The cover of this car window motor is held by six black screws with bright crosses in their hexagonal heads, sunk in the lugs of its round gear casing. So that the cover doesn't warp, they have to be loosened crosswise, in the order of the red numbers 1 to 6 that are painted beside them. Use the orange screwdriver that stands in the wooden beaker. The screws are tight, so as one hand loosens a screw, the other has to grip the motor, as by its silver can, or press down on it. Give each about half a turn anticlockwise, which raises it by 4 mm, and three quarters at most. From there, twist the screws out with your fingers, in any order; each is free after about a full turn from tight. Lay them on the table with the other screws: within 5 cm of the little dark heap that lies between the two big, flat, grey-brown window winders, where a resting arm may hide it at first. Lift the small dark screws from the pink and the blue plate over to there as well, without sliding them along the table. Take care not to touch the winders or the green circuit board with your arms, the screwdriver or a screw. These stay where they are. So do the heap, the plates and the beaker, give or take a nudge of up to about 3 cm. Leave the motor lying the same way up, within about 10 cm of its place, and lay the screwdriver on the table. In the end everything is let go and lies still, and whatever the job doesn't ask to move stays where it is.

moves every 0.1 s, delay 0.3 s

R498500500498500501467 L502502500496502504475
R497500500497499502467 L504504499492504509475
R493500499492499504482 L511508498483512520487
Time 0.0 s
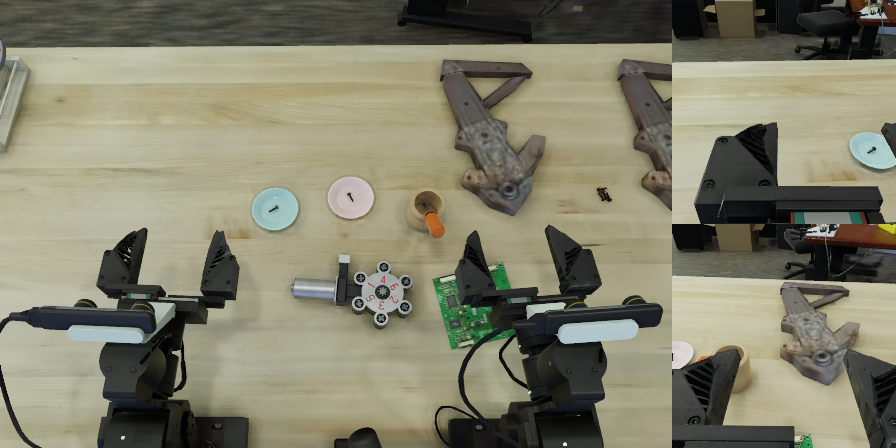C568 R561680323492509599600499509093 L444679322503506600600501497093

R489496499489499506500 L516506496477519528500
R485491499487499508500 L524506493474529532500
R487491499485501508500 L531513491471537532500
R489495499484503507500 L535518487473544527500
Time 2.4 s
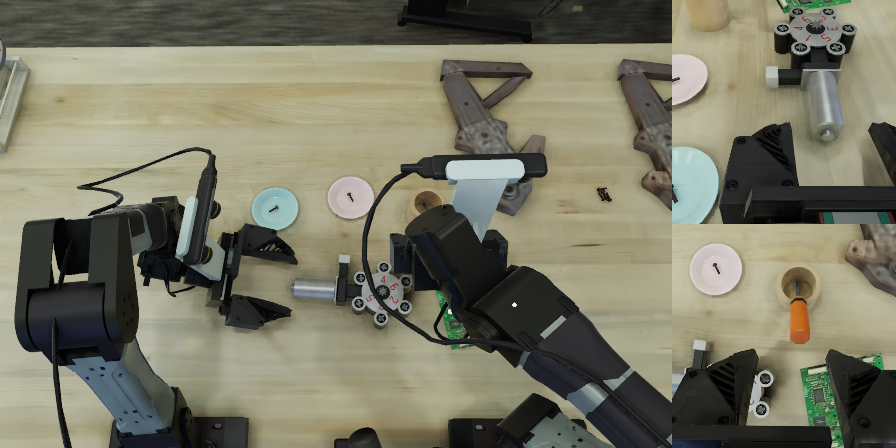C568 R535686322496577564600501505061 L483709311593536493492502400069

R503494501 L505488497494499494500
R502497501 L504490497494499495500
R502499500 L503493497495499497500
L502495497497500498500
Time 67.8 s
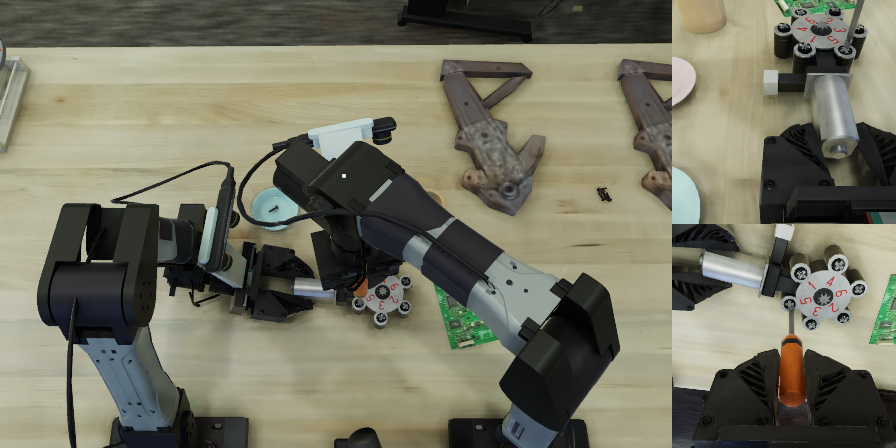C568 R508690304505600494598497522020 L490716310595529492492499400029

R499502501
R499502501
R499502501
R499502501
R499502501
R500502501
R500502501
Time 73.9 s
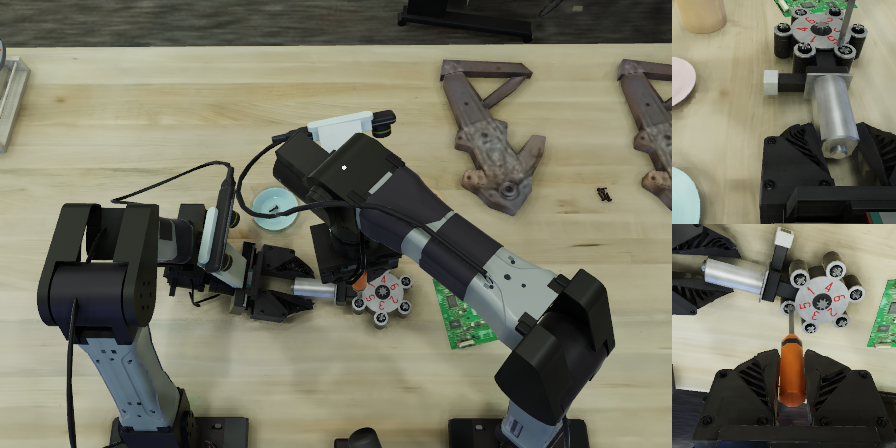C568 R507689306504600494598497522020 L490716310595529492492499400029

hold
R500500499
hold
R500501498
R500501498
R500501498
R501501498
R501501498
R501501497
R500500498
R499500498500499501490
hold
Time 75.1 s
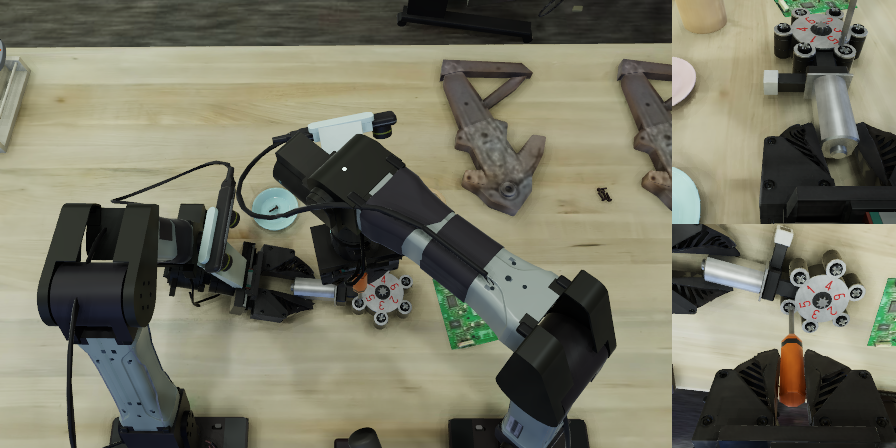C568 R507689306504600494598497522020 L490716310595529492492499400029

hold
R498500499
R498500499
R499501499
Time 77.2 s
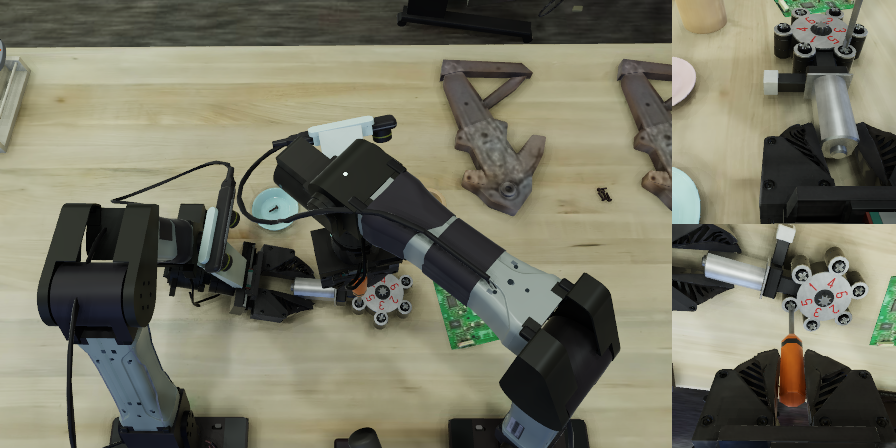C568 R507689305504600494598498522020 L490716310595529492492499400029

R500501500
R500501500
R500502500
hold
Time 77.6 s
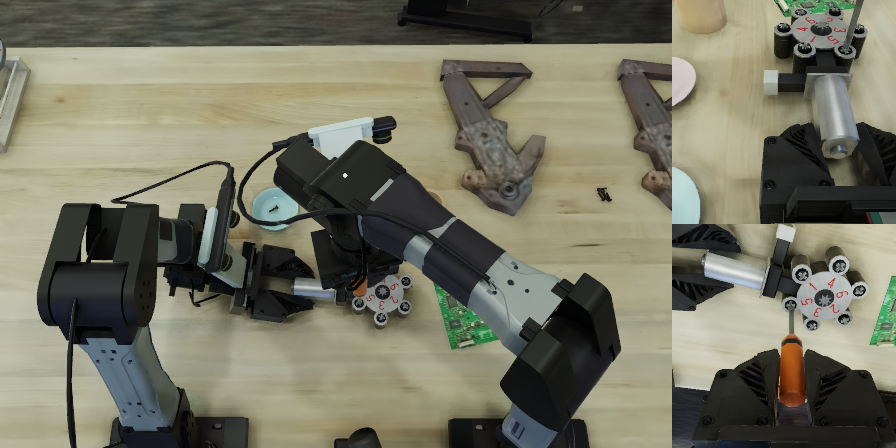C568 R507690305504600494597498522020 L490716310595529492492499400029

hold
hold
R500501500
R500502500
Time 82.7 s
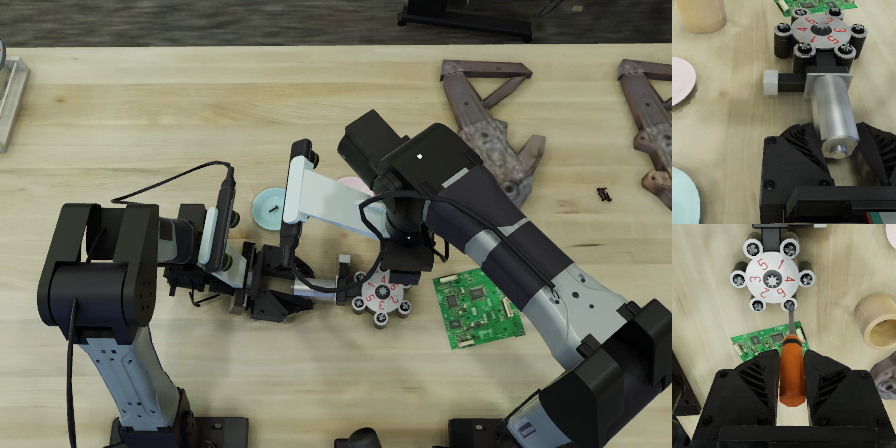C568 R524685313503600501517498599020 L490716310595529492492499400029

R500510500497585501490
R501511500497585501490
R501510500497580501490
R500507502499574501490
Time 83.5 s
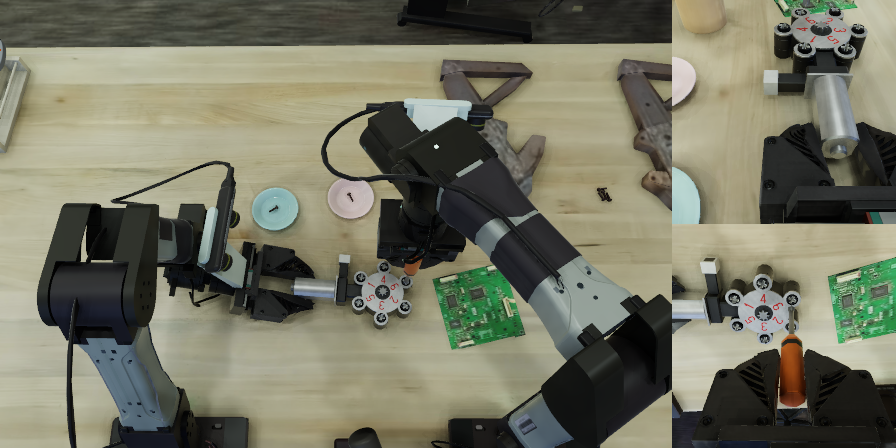C568 R526688312500600496599499488020 L490716310595529492492499400029

R501501504500511500490
R502501503500507500490
R502501503500505500490
R502501503500504500490
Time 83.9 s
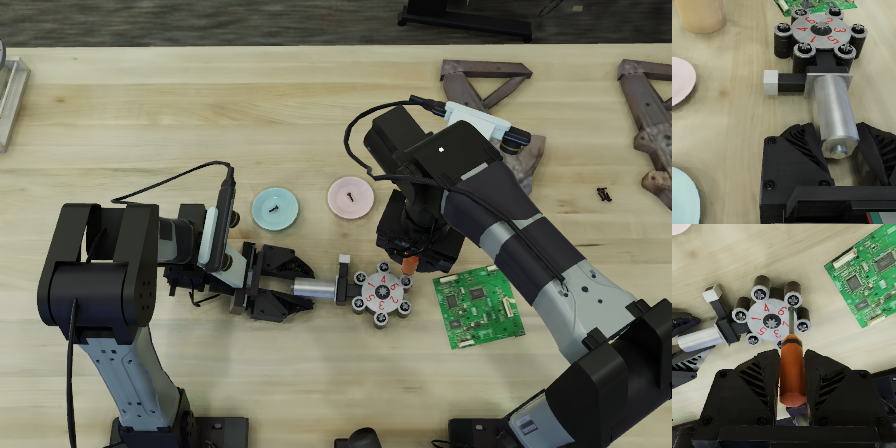C568 R526688312499600497592500460020 L490716310595529492492499400029

R502501502
hold
hold
hold
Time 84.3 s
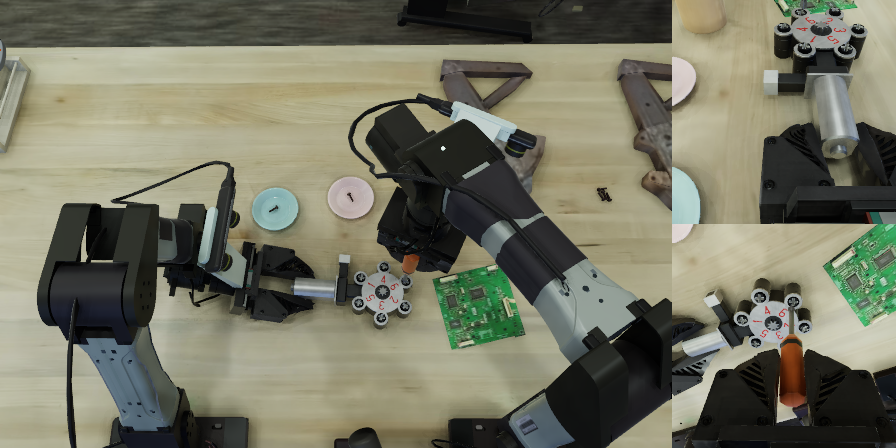C568 R526688313498600497590500456020 L490716310595529492492499400029

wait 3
R501501500
R501502500
hold
R501501501
R500501501500500500490
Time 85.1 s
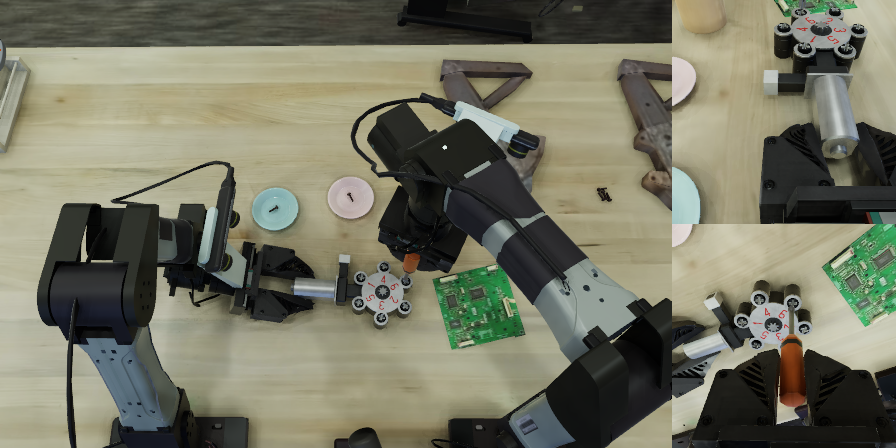C568 R526688313498600497589500455020 L490716310595529492492499400029

hold
R500501500
R500502500
R501502500
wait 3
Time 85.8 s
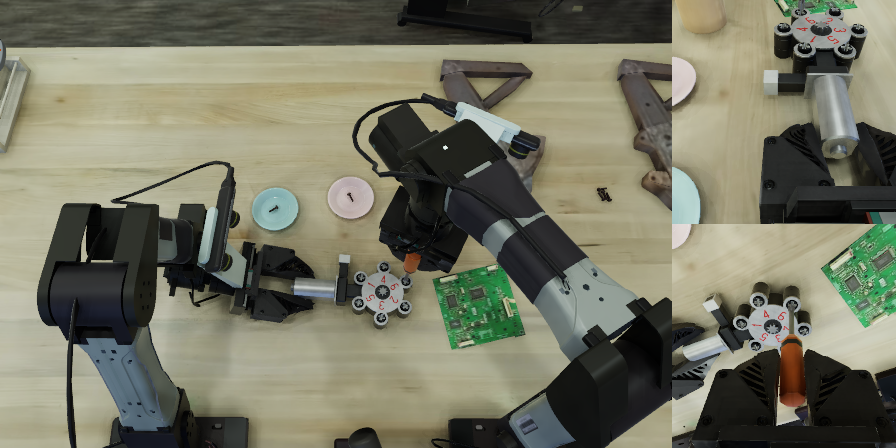C568 R527689313498600497589500455020 L490716310595529492492499400029

hold
hold
R500501500
hold
hold
R500501500
R500502500
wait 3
R500501500
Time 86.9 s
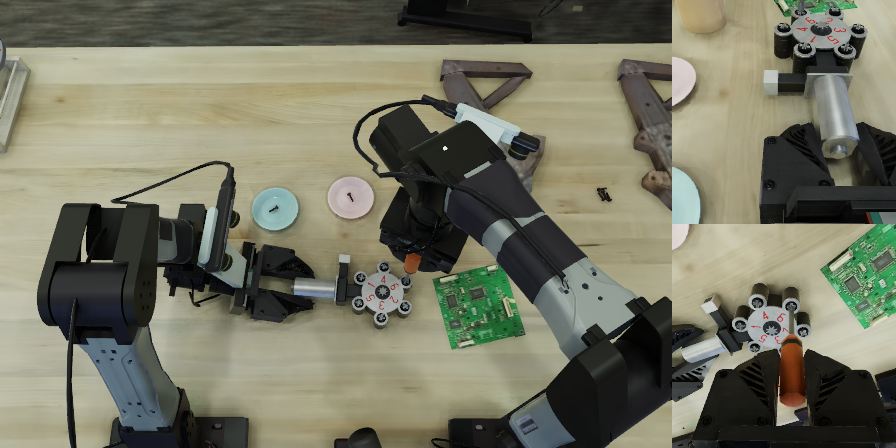C568 R527690313499600497589500454020 L490716310595529492492499400029

hold
hold
R500501500
hold
hold
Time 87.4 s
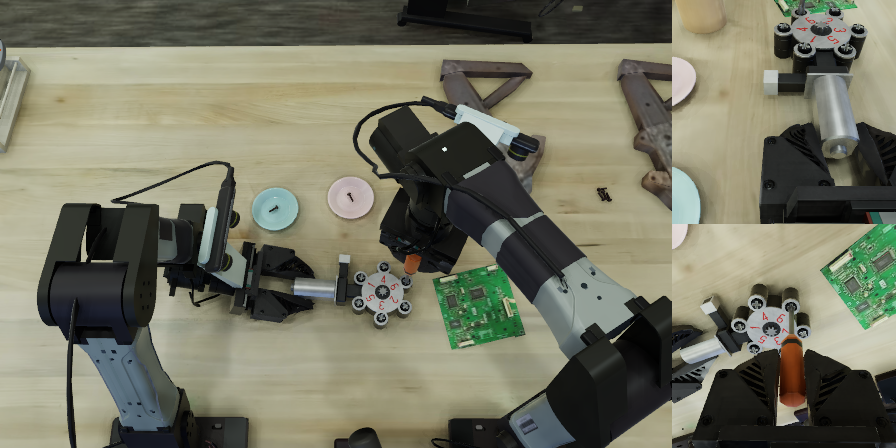C568 R527690313499600497589500455020 L490716310595529492492499400029

hold
hold
hold
hold
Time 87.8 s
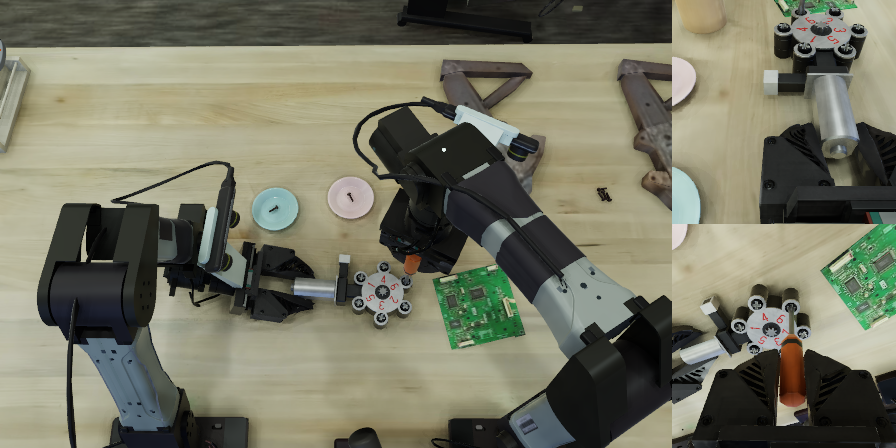C568 R527691313499600497589500455020 L490716310595529492492499400029

R500500500501494500490
R500500500501487500490
R500500500501469501490
R500500500501453501490
R499500500501438501490
R499500501501427500490
R500500501502421500490
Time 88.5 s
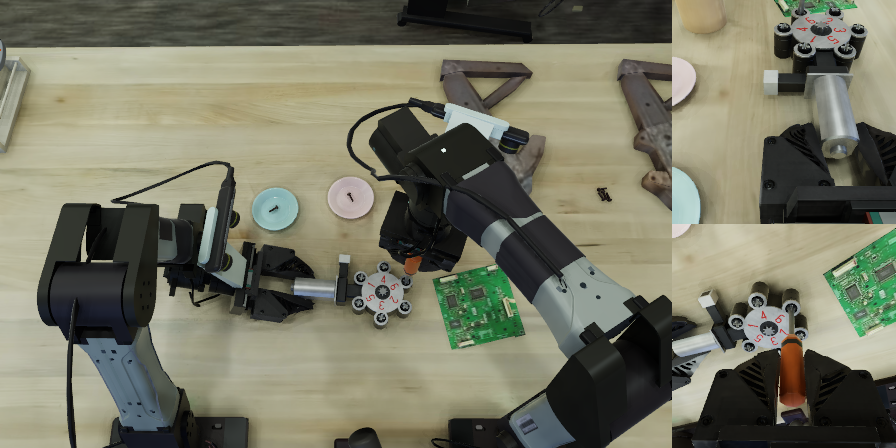C568 R527691313498600497595501469020 L490716310595529492492499400029

R499499501502417499490
R499499501502415499490
R499499501502413499490
R499499501502413499490
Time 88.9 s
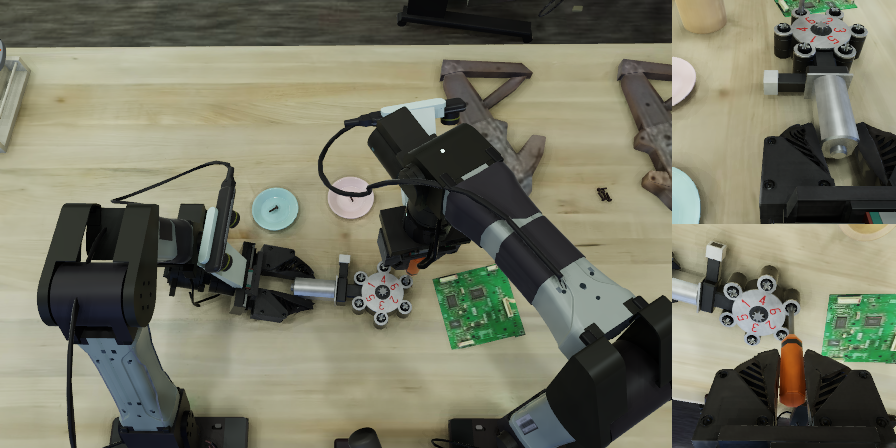C568 R527691313498600497595503531020 L490716310595529492492499400029

R499499501501414499490
R499499500501415499490
R499499499501415499490
R499499499502416499490
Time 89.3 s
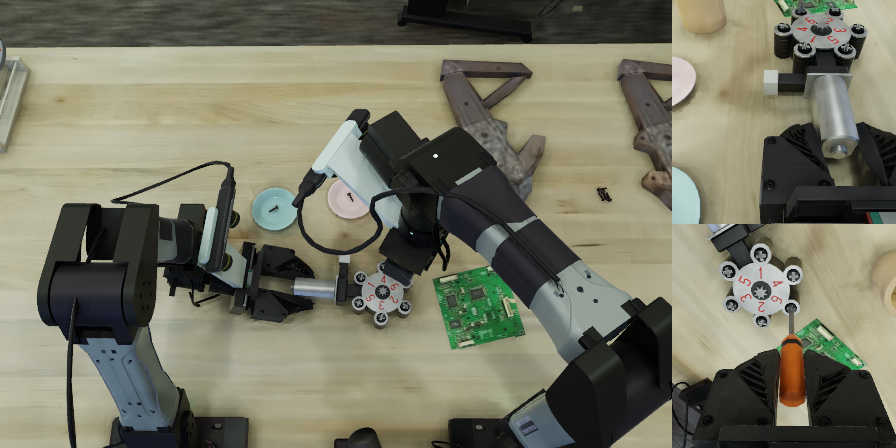C568 R527691313499600498543502590020 L490716310595529492492499400029

R499499499502417499490
R500499500502427499490
R500498500501436499490
R500499500501453499490
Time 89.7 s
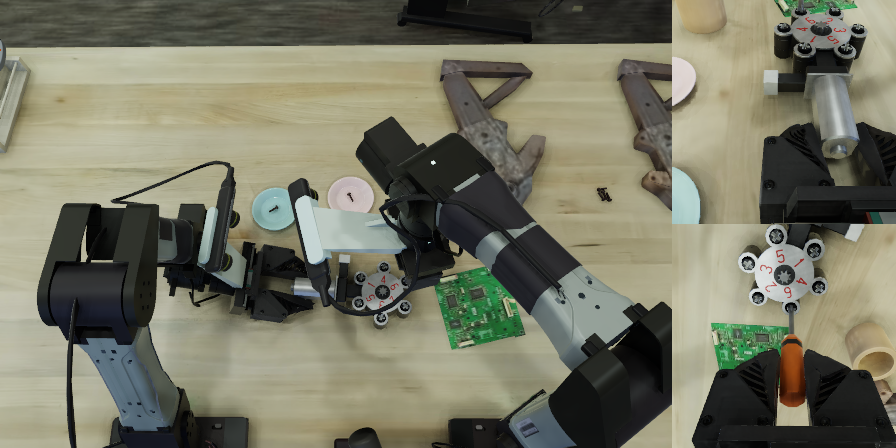C568 R526690313500600499465501594020 L490716310595529492492499400029

R500499500501467499490
R500495500501481499490
R500491500501489499490
R500480500501494499490
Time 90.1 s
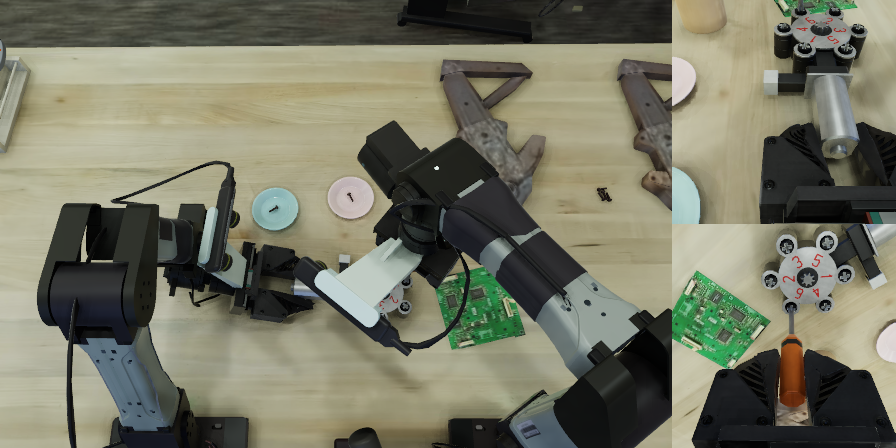C568 R527690312500600500419500559020 L490716310595529492492499400029

R500469500501496499490
R500471497501501500490
R501482491499504501490
R501495475497518507490
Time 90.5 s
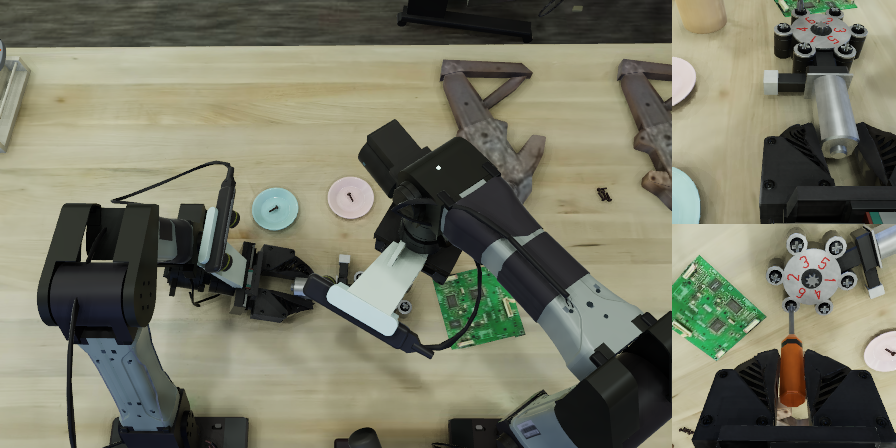C568 R526688313500600501413499550020 L490716310595529492492499400029

R496496464499532515490
R490498452497548526490
R481498449496560534490
R475508451490566540490
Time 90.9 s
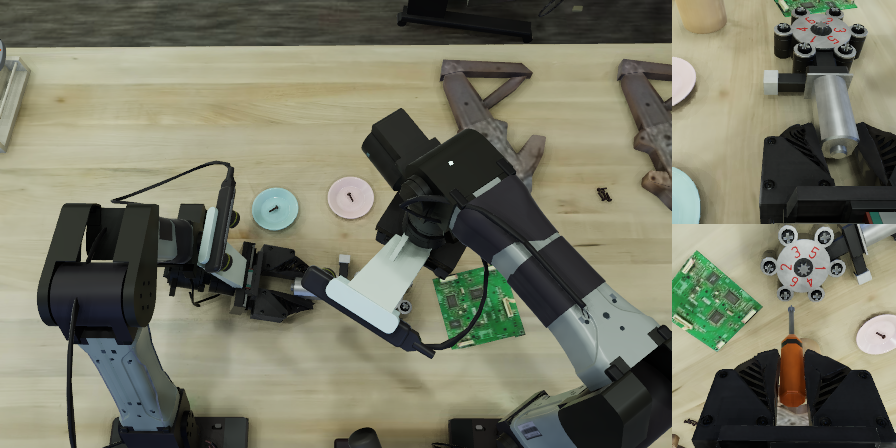C568 R527683311497600504417495556020 L490716310595529492492499400029

R471517455484567544490
R471525466480561543490
R470527476479553542490
R472520491483540535490
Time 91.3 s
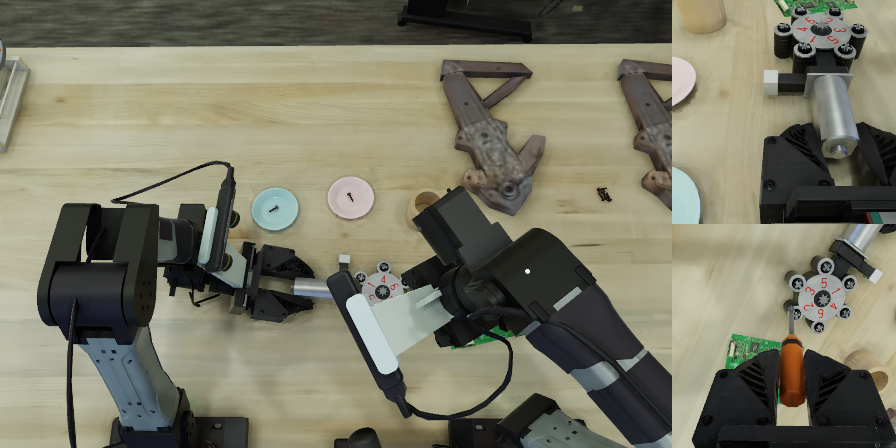C568 R528686293472596510461479590020 L490716310595529492492499400029

R475513500487529528490
R478501508493517520490
R480496509496509515490
R483492507499503511490
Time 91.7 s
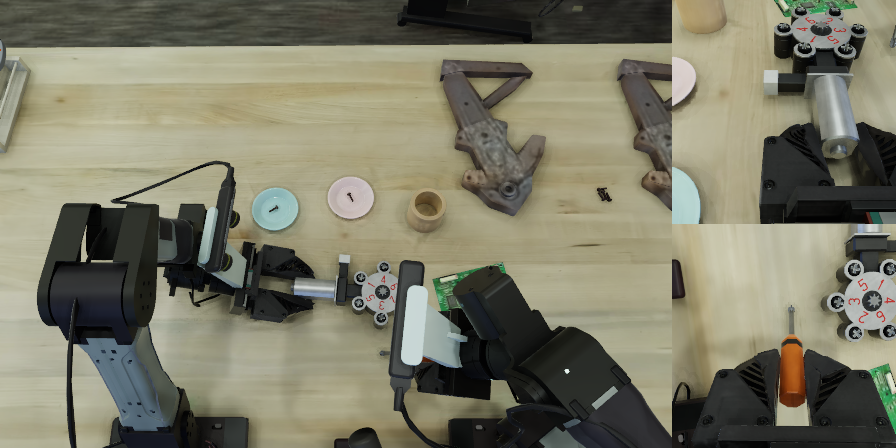C568 R526699282450585515515491598020 L490716310595529492492499400029

R485490506500501509490
R487491504501500507490
R488492504501500506490
R489492503501500506490
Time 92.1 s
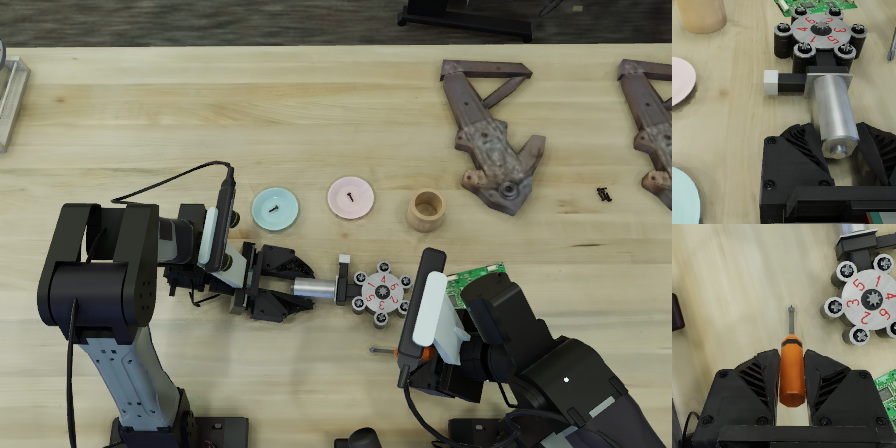C568 R524701283443581517527498596020 L490716310595529492492499400029

R490493504500500505490
R491493503500500505490
R493495502500499503490
R496496501
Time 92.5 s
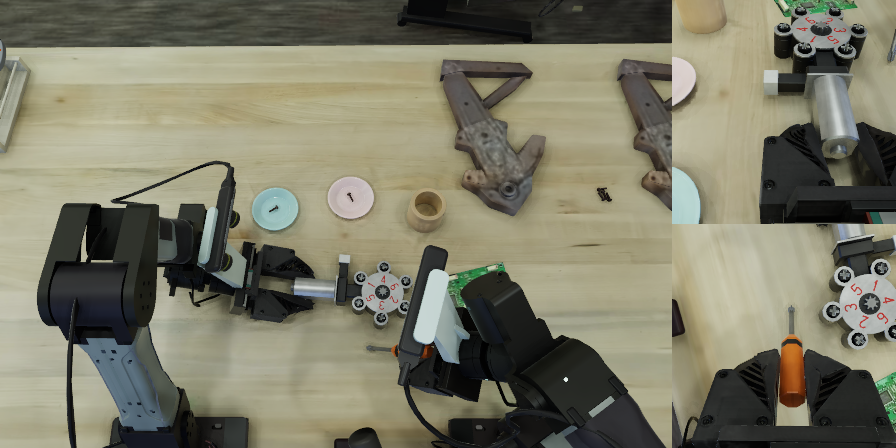C568 R523701284442579518528499596020 L490716310595529492492499400029

R498498500
R499498500
R500498501
R500498501
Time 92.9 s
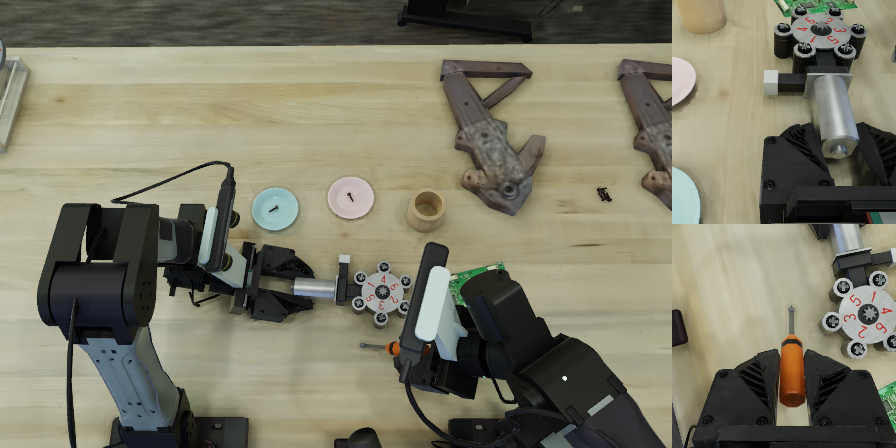C568 R521699285439577518528500596020 L490716310595529492492499400029

R500498501
R500498501
R500498501
R500498501
R500498501
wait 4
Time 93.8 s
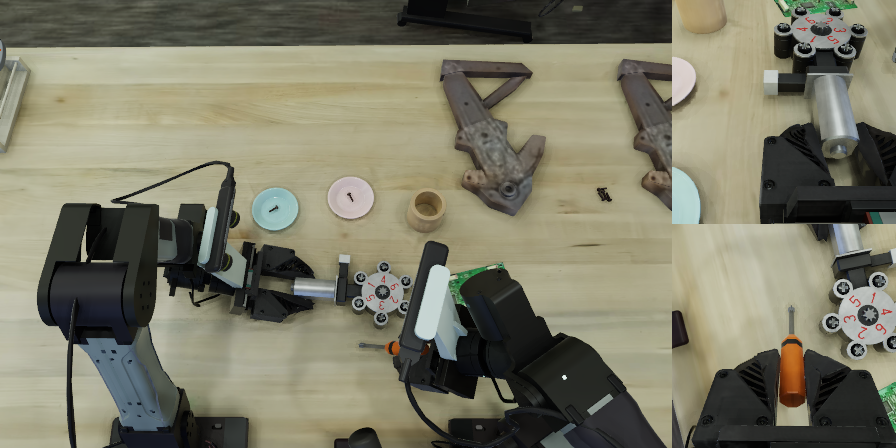C568 R520699285439577518528500596020 L490716310595529492492499400029

R501503500
R501506500
R500508499
R500510499
R501510499
R502511498
R504513497499500499507
R505514496
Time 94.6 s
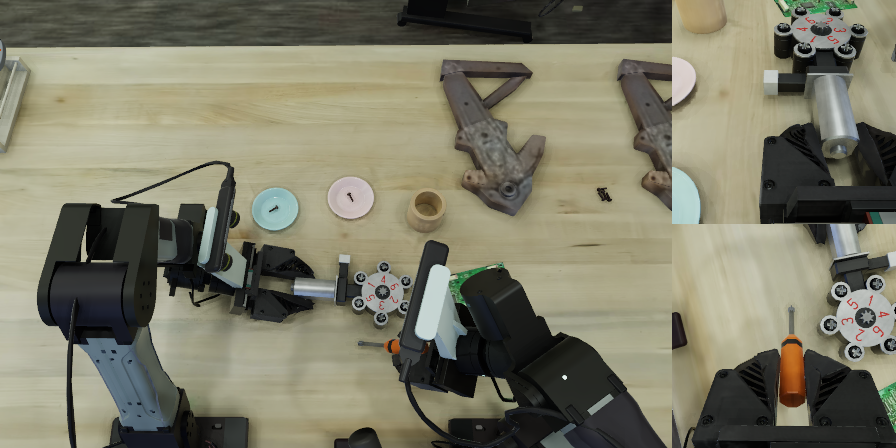C568 R520699285439577518527499596020 L490716310595529492492499400029

R510519494
R514522494
R516527492
R515529489
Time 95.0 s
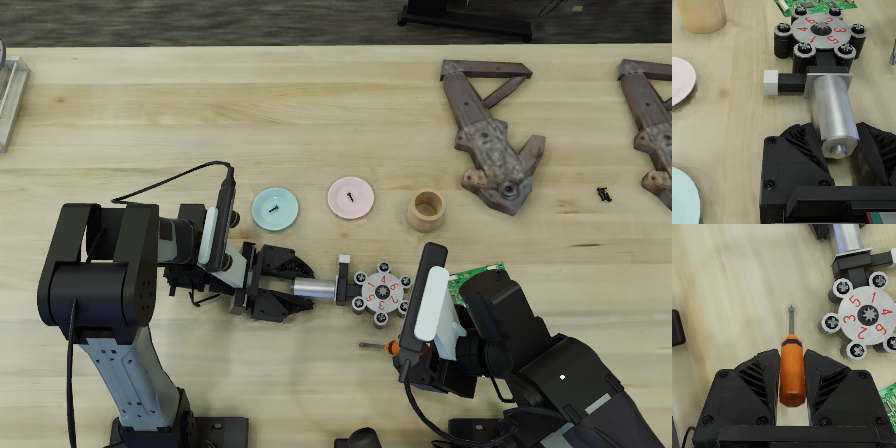C568 R521701285439577518527499596020 L490716310595529492492499400029

R515535488498498498500
R516538489497499496500
R517542488496500494500
R517542486494500493500
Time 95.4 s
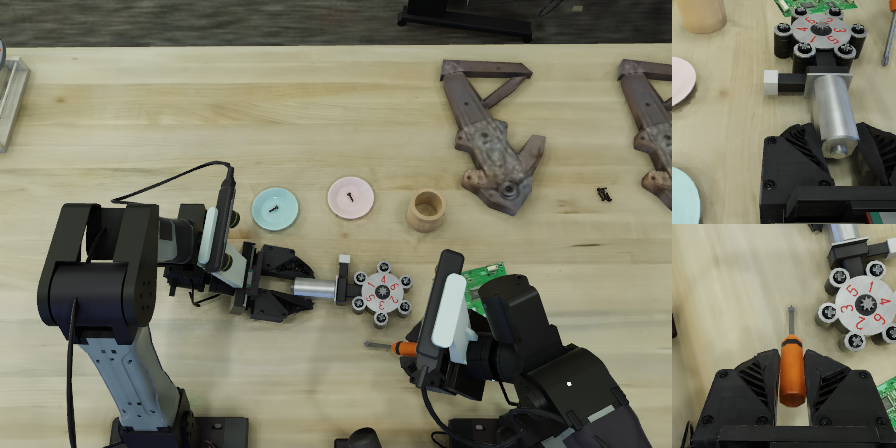C568 R523703285436574521528497596020 L490716310595529492492499400029

R515537486494500493500
R513532486494500494500
R511528486493500494500
R511526486493501494500
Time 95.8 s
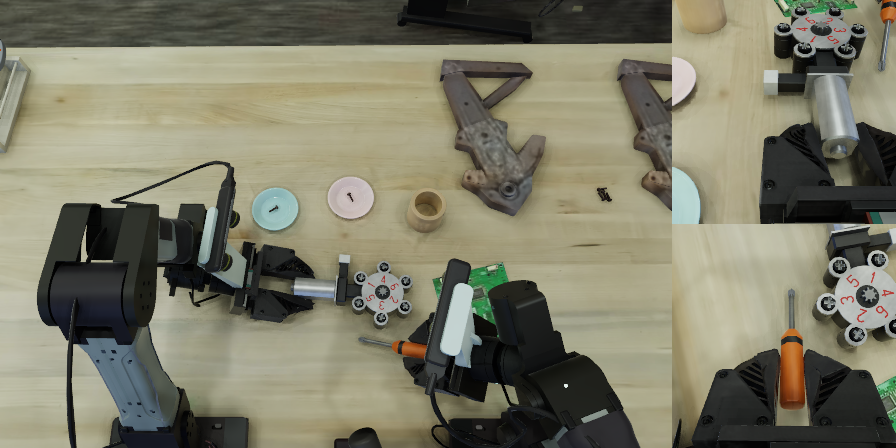C568 R525709286435572522527495596020 L490716310595529492492499400029

R511525485492501494520
R511524485492502494520
R510521486493501494513
R509517489494501495500
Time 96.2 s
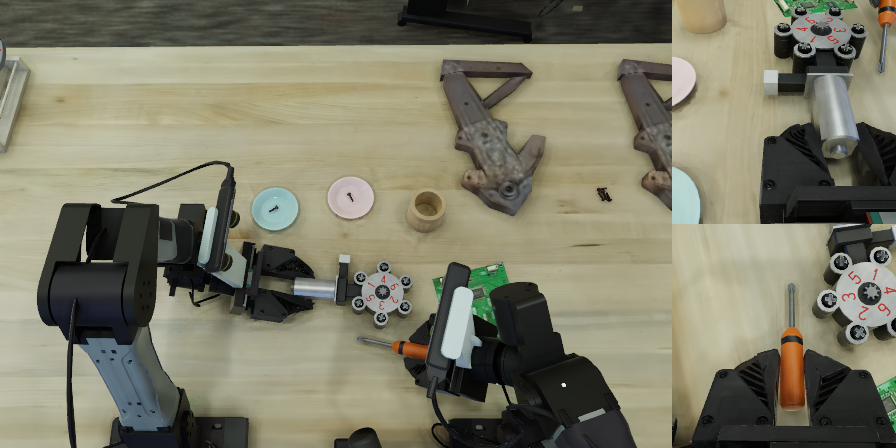C568 R526710286435572522526494596023 L490716310595529492492499400029

R507514491495501496500
R504509494497501498500
R502504497
R500500499
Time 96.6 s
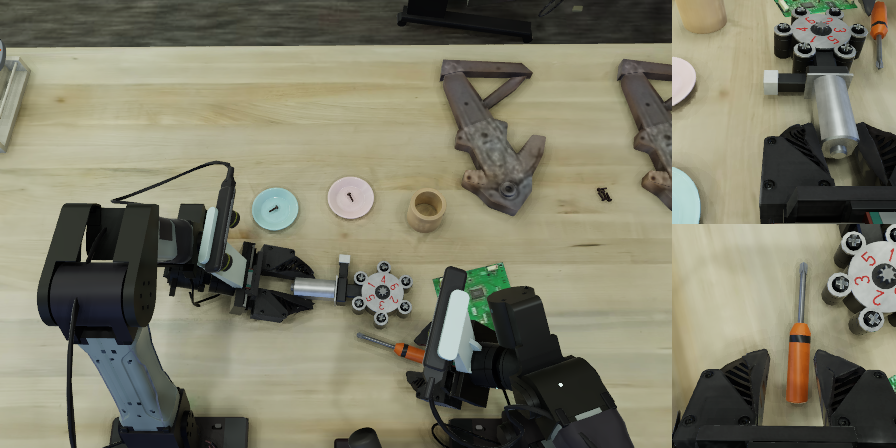C568 R527715283438576519527498596039 L490716310595529492492499400029

R499485501
R499473501
R499458502
R498449504
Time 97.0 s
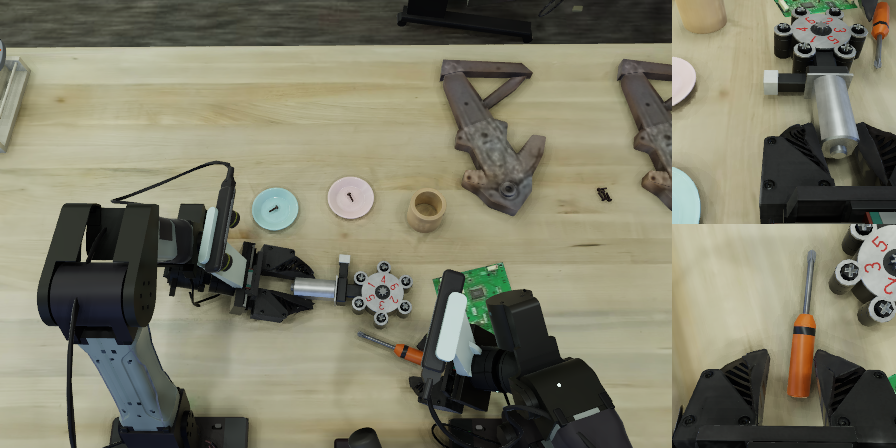C568 R529717282439577518527499596039 L490716310595529492492499400029

R493461507501498500500
R489476510499497499500
R476491527497494497500
R464493546499491497500
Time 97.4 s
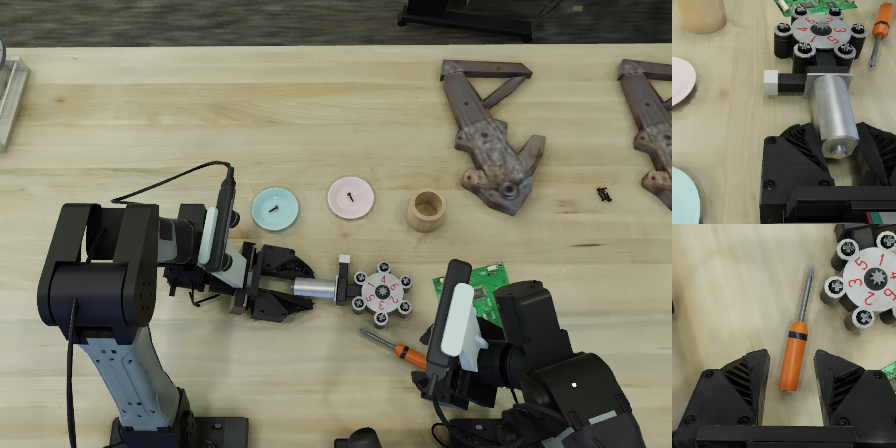C568 R528705283439577519527497596039 L490716310595529492492499400029

R450489570504489498484
R441485584509488501484
R436484588511486502491
R435482587512484503500
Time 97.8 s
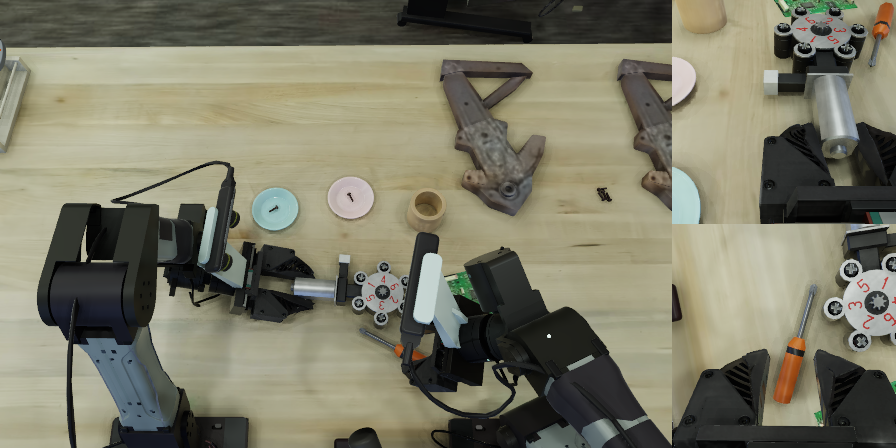C568 R522705288443582505519507598036 L490716310595529492492499400029

R436486583510482503500
R439490577507481502500
R442496569504481501500
R444501560501480501500
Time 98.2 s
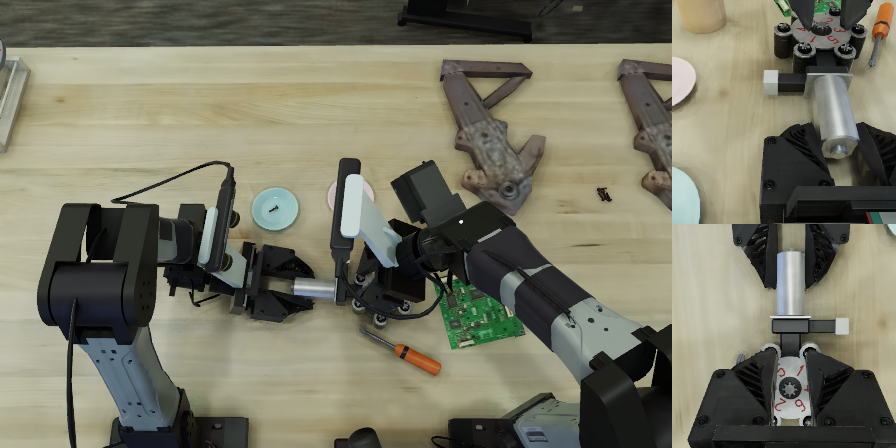C568 R504704313445584499506505600024 L490716310595529492492499400029

R452508545498482500500
R459514533496483500500
R473514513495487500500
R482512501494490500500
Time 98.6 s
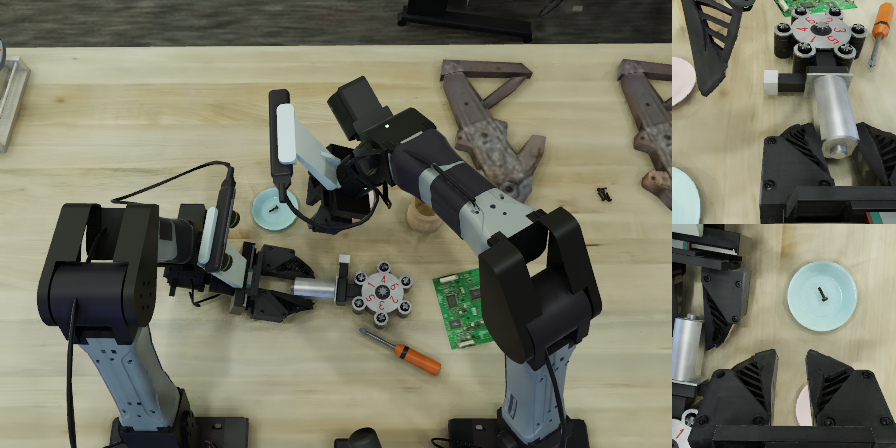C568 R485704341446584497489497599024 L490716310595529492492499400029

R491506490494493501500
R492501490495495502500
R493500490496497502500
R492500492497497503500
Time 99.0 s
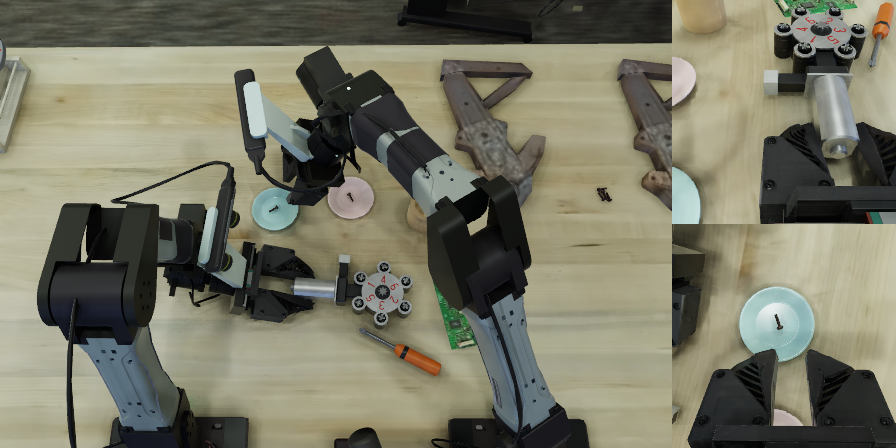C568 R477708351448585491479498598024 L490716310595529492492499400029

R491500494497498503500
R491500494497498503500
R492500495498498503500
R494501496
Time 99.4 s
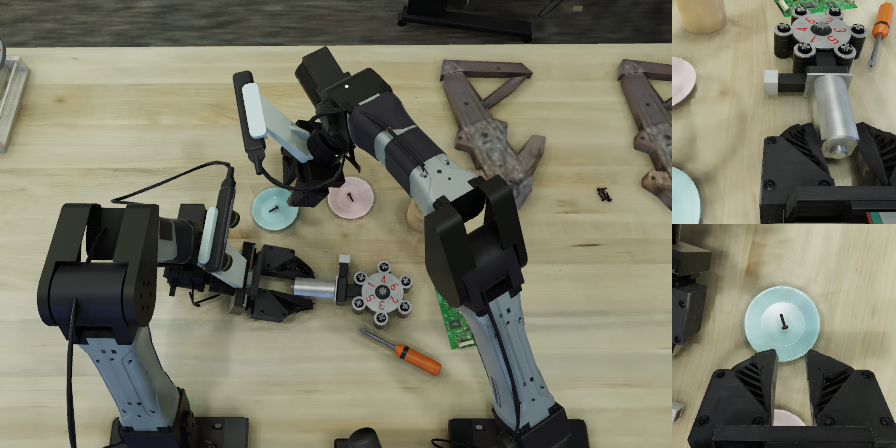C568 R478708350449585488477500597024 L490716310595529492492499400029

R497501498
hold
hold
hold
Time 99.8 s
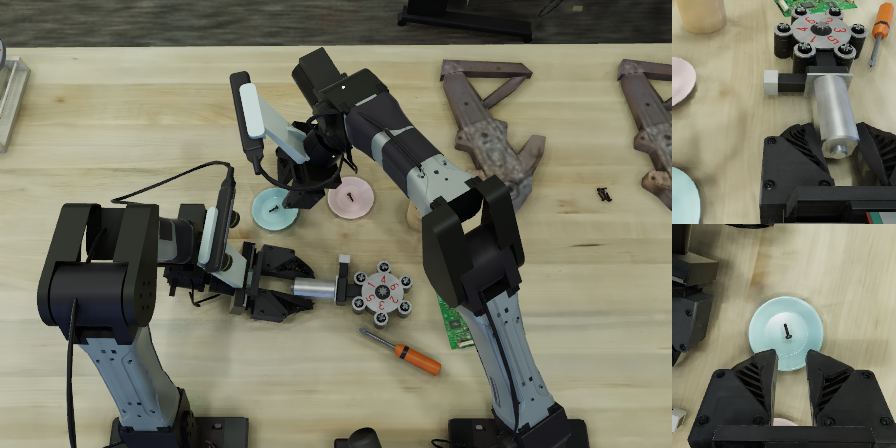C568 R475708348447583486475501597024 L490716310595529492492499400029

hold
hold
R499504500
R496507499
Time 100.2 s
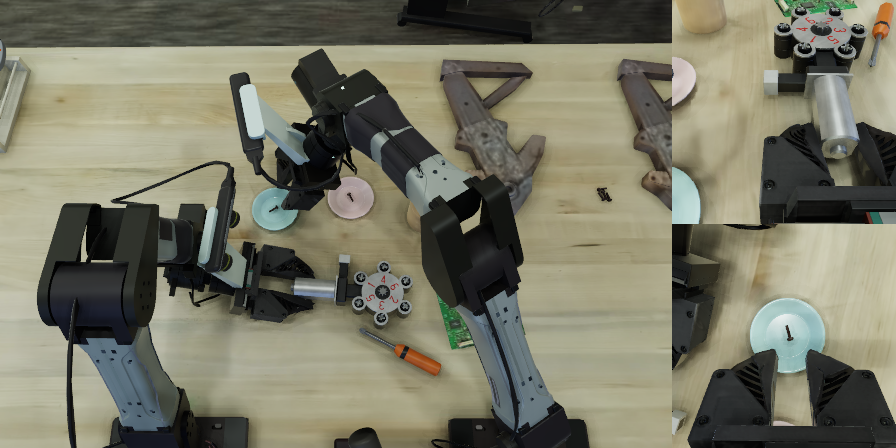C568 R475708348447583485475501597024 L490716310595529492492499400029

R492513497
R488518493
R489520493
R491520496
R496518500
R500517502499503499500
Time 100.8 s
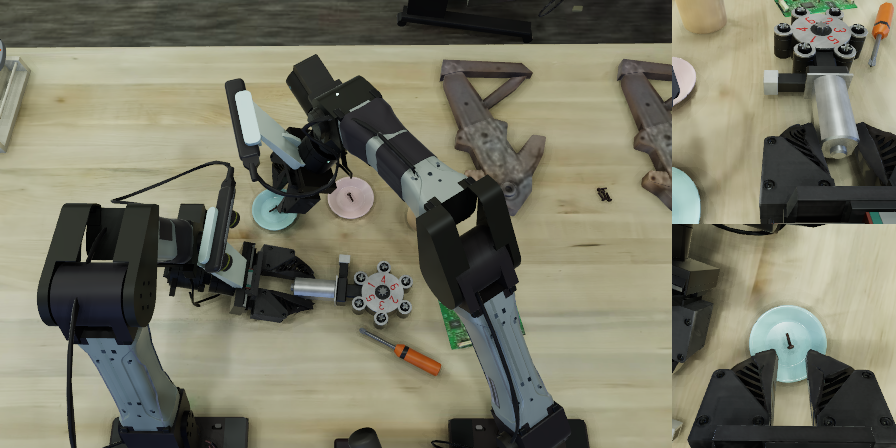C568 R473711347446583485474500596024 L490716310595529492492499400029

R502515502499503498500
R502514501499502498500
R503512501
R503511500
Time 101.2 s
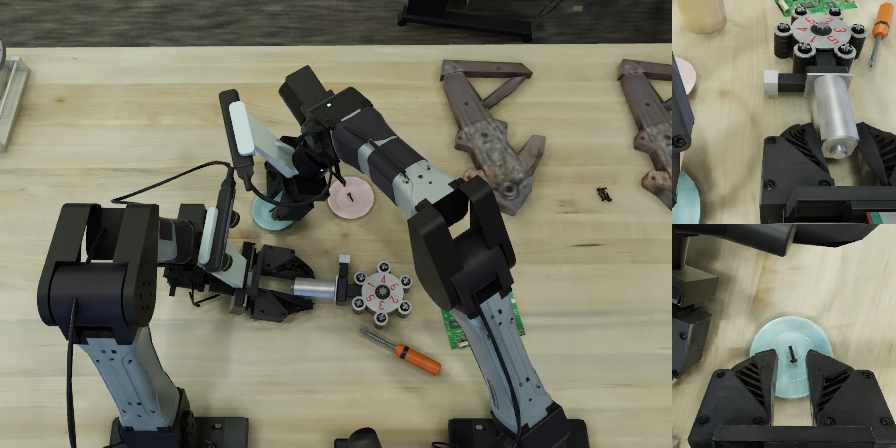C568 R470714346446583485473500596024 L490716310595529492492499400029

R503510500
R503508500
R503508500
R504508499
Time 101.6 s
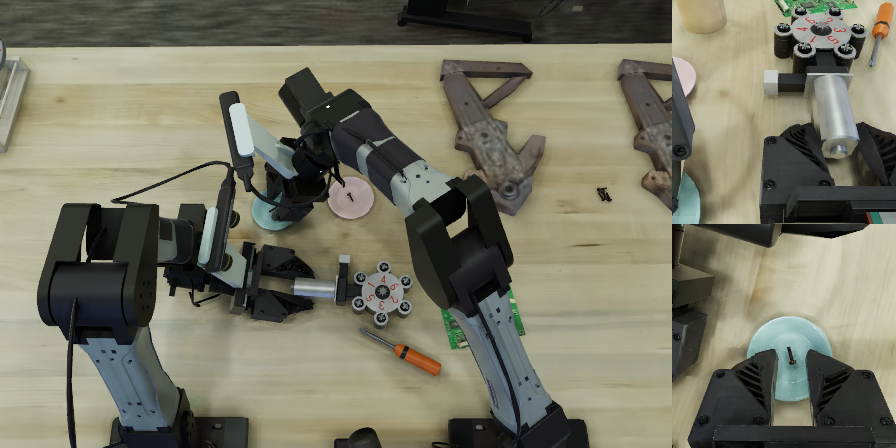C568 R470716346446583485473500596024 L490716310595529492492499400029

R503508499499502498486
R503507499499502498486
R502503501500502499492
R502501502
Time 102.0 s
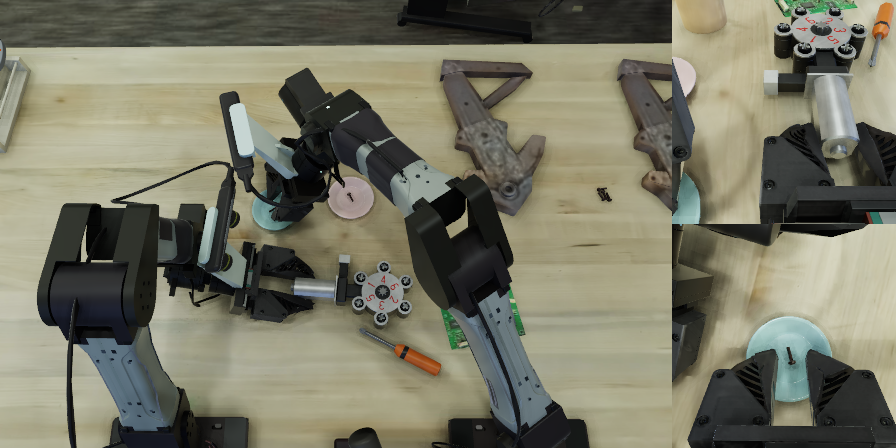C568 R470716346446583485474500596021 L490716310595529492492499400029

R502501501501501499490
R502500501501500499490
R504500499500500498495
R504500499500500498495
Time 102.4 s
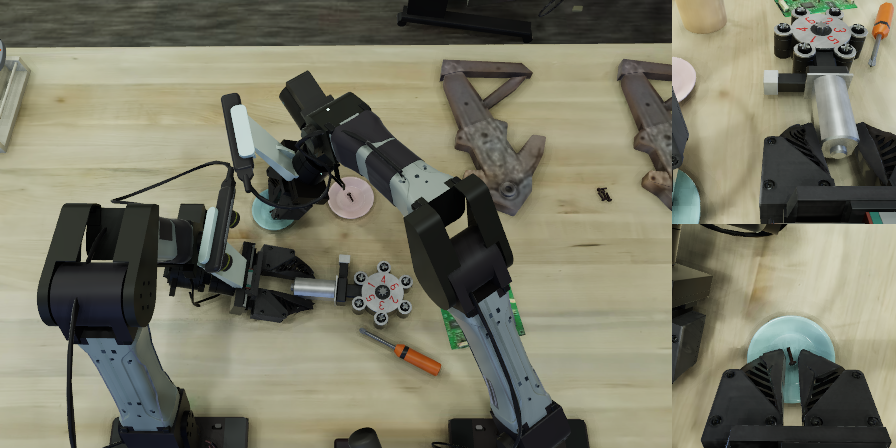C568 R470717346446583485475501597008 L490716310595529492492499400029

R504497499500500498495
R504494499
R503490499
R503487500
R503487500
R502487500
R500488501
R500488501
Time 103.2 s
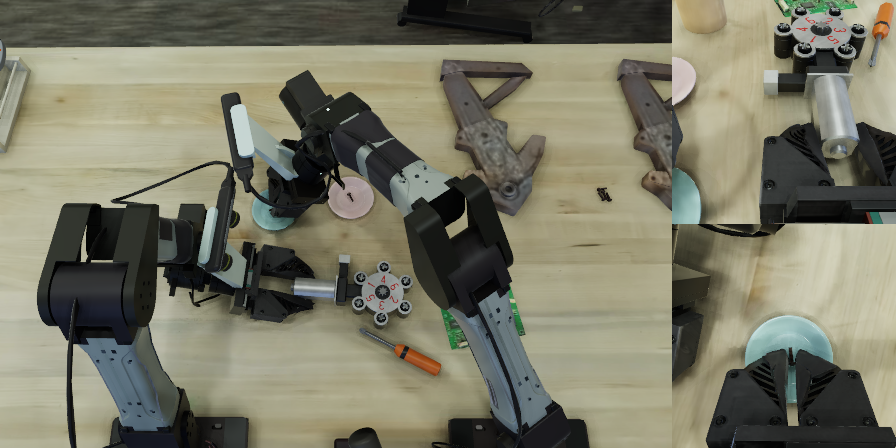C568 R471717346446583485475501597005 L490716310595529492492499400029

R498488502
R496489503502500503495
R495489504502500503495
R495491503502500503495
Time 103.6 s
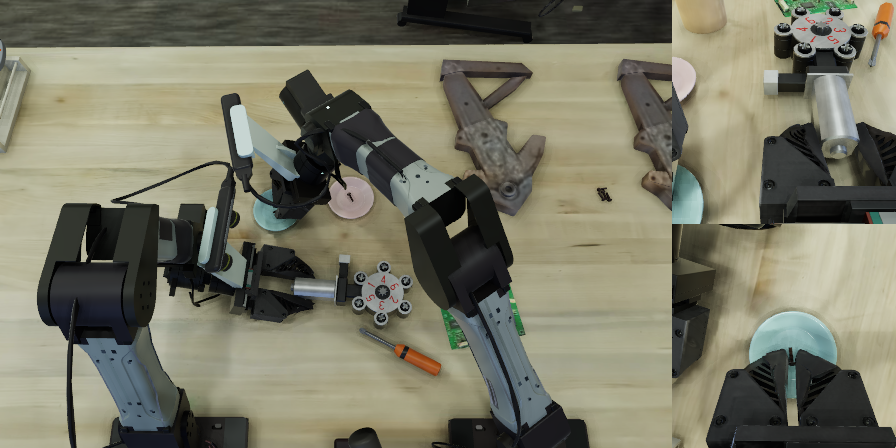C568 R472717345449585484476503597005 L490716310595529492492499400029

R495491503502500503495
R496492502502500503495
R496493502502500503495
R497494501
